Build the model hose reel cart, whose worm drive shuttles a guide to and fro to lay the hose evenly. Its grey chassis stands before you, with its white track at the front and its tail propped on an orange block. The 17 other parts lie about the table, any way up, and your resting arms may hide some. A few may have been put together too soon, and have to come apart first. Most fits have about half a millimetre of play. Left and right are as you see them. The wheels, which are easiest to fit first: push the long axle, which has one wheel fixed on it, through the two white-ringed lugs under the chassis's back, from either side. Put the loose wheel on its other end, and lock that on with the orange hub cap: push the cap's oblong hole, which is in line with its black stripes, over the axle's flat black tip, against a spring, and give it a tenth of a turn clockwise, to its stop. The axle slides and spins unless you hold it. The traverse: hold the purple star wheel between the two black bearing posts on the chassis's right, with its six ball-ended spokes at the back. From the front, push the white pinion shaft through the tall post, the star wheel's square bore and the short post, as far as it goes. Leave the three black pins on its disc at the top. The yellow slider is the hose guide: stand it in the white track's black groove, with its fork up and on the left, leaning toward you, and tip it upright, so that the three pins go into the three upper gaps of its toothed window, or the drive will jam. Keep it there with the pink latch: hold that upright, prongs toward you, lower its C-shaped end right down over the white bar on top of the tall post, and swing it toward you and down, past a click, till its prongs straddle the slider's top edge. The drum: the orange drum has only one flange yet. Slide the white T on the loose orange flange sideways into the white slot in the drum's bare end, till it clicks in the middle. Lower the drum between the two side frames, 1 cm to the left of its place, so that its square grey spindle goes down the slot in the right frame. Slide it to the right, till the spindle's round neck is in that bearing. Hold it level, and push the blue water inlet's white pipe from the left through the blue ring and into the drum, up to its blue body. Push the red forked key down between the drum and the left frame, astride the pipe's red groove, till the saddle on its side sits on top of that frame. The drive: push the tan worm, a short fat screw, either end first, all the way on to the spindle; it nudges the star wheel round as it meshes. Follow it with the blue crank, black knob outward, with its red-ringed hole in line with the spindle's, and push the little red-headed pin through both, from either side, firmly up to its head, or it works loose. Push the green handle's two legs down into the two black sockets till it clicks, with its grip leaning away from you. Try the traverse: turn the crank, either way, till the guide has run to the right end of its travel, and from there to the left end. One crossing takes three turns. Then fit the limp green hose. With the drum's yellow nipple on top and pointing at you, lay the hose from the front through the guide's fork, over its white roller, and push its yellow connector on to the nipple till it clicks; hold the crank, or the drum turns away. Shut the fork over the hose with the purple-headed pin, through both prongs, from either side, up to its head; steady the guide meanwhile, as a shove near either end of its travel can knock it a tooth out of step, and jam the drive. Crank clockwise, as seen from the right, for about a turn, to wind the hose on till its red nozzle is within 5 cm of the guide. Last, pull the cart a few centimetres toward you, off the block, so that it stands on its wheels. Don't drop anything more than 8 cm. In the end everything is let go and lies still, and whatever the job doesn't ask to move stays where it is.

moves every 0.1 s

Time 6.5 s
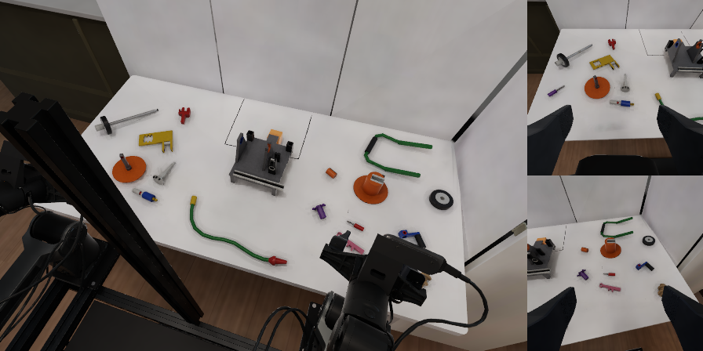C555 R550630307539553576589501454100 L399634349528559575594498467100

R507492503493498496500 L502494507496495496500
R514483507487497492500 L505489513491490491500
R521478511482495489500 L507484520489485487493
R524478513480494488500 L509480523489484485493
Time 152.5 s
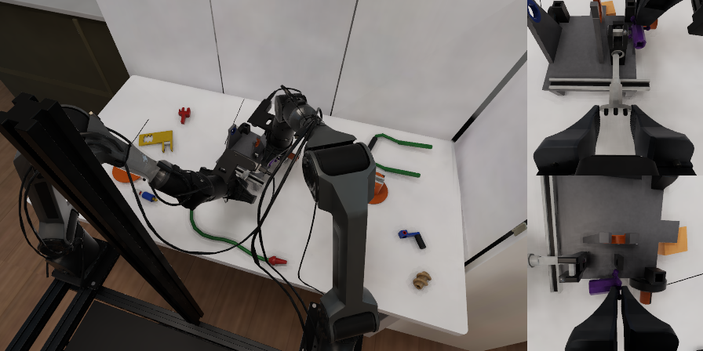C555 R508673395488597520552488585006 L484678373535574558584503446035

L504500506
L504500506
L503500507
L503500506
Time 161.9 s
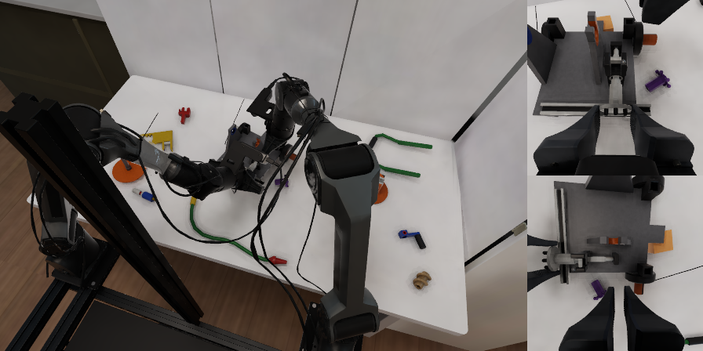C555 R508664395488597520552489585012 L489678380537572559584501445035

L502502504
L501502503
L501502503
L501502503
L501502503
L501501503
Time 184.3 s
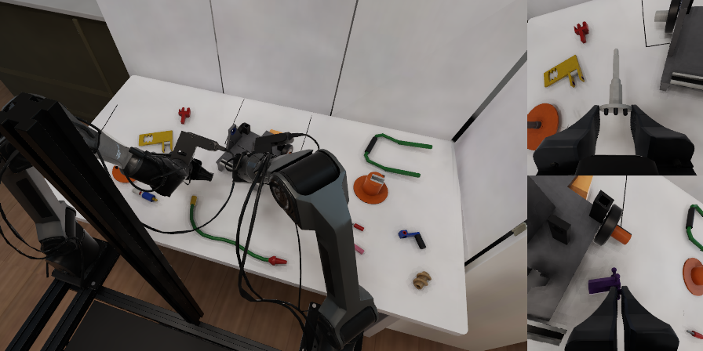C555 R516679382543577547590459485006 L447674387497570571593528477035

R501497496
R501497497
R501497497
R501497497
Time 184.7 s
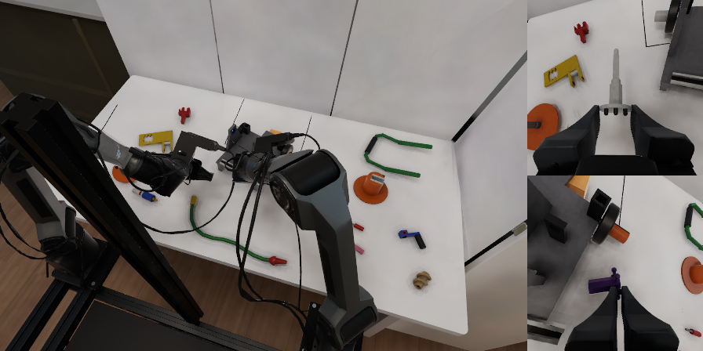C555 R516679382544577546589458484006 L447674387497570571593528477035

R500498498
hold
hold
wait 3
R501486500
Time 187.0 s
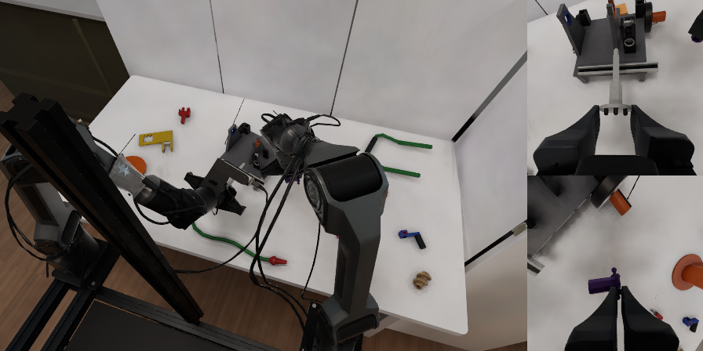C555 R523671375523596517594473523006 L476673365525570567584520449035

R498495509495483517495 L524523514499505499490
R497492513499482517495 L514518515
R496490515502482517495 L507510510
R494489517506482516495 L505503503
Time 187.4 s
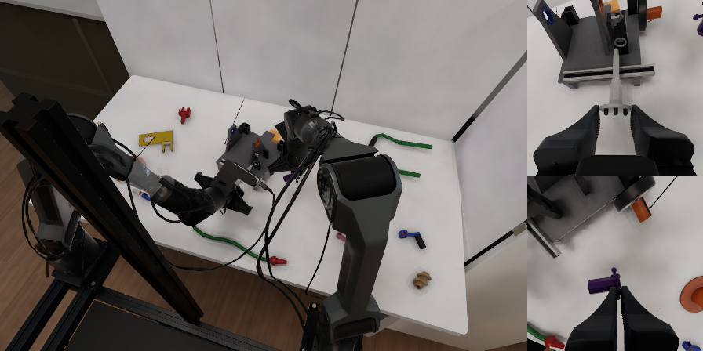C555 R523670376505599513591490539006 L480678369526570566583520447035

R492489517508482516495 L505501501
R488491516510483516495 L504501501
R485493515511483516495 L504501501
R483496513513484514495 L503501500
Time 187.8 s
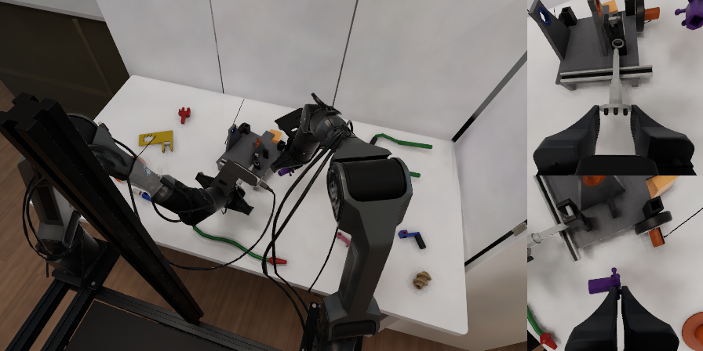C555 R519667379483597518582503557006 L481679369527570566582519447035

R482498511515485513495
R485497513518487512495
R488496515520489510495
R496495518522492507495
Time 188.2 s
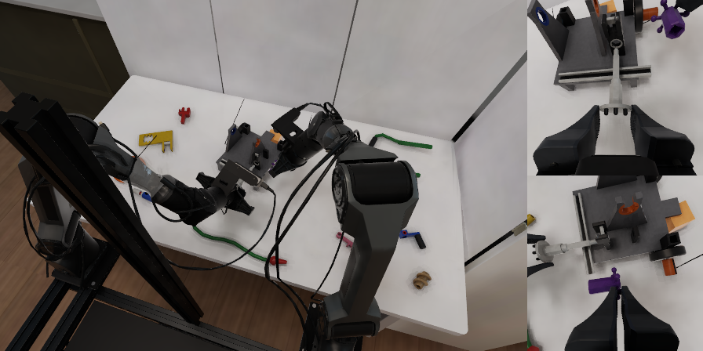C555 R511667382463588530568504573006 L481679369527570566582519446035

R503494519524494504495
R508501521521497501495
R510507522519500498495
R509507517512502498495
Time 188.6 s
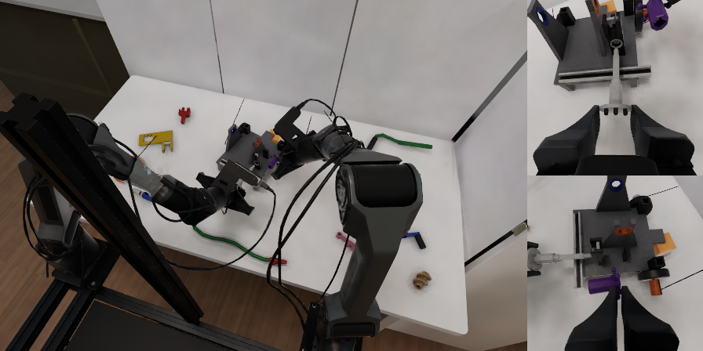C555 R511666387458578546563489577006 L481679369527570566582519446035

R506512513506502498495
R503514510501503499495
R501514509
R501512509
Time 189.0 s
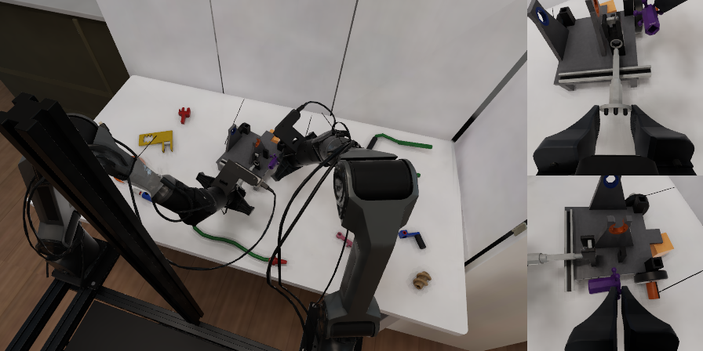C555 R511669389459578548564487576006 L481679369527570566582519446035

R500510510
R500509510
R499509510
R499508510
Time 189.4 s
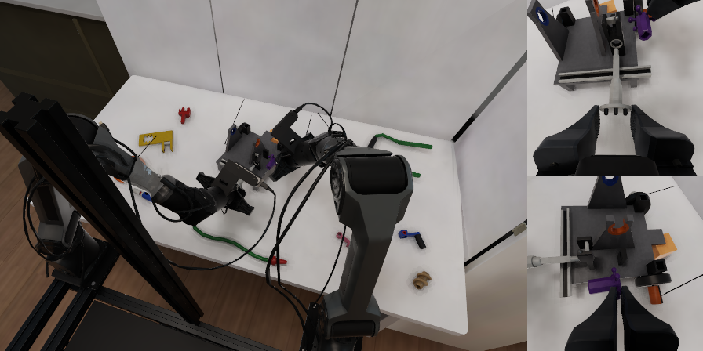C555 R510672390459578548564487576006 L481679369527570566582519446035

R501506508
R503504507
R503503506
R503503505
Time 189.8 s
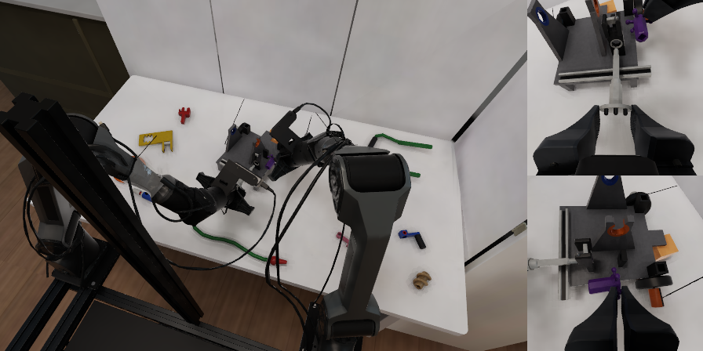C555 R509672391459578548564487576006 L481679369527570566582519446035

R504502505
R504503505
R503502504
R502501503
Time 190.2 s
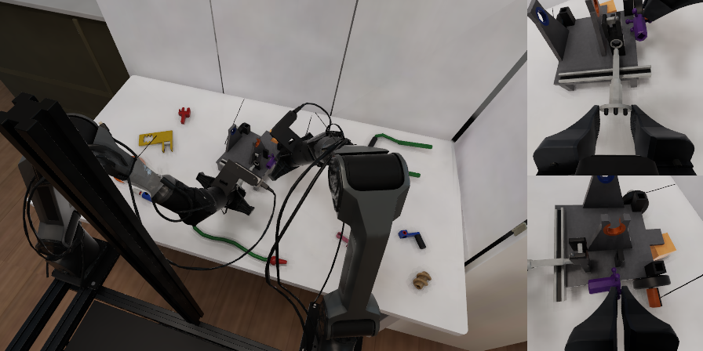C555 R510673392460578549565486575006 L481679369527570566582519446035

hold
hold
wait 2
R499500500497499494495
R499500500493499488495
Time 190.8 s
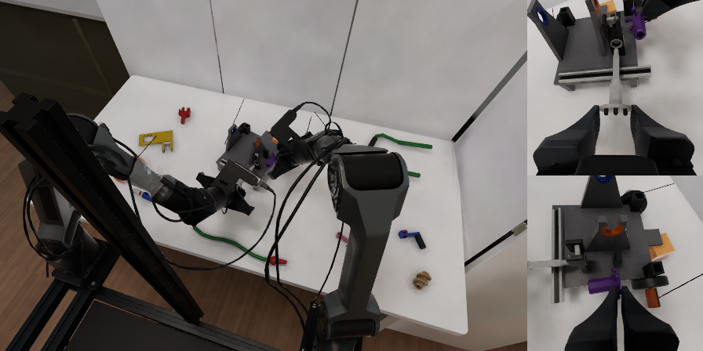C555 R510673392461578549565486575006 L481679369527570566582519446035

R499499500491499483495
R500500499489500480495
R501501498488500480495
R502502496488501480495
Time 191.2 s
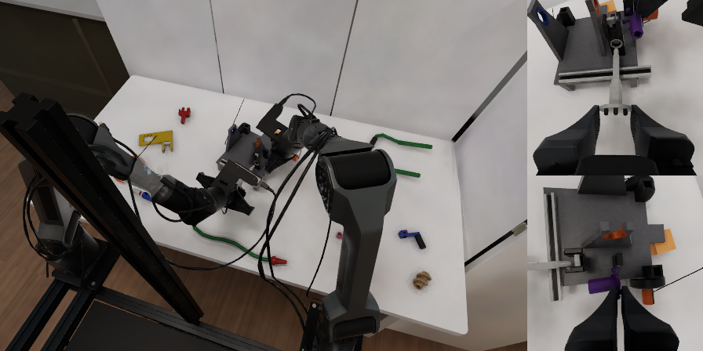C555 R508672393479590538560481577006 L481679369527570566582519446035

R503501497488501480495
R503500498488501480495
R504500497492501486495
R505500496495501492495
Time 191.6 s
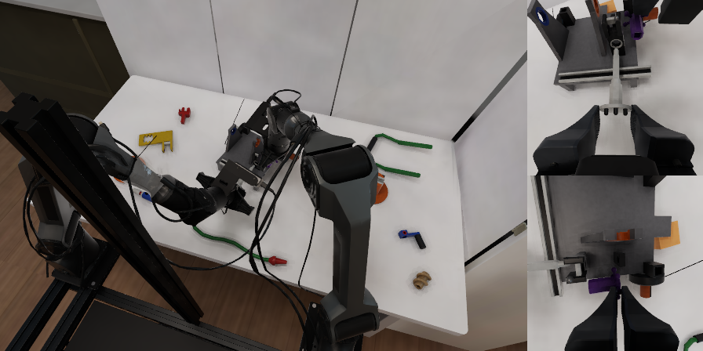C555 R508672393496596529557479579006 L481679369527570566582519446035

R504501497498500496495
R504501499
R503500499
R503500499
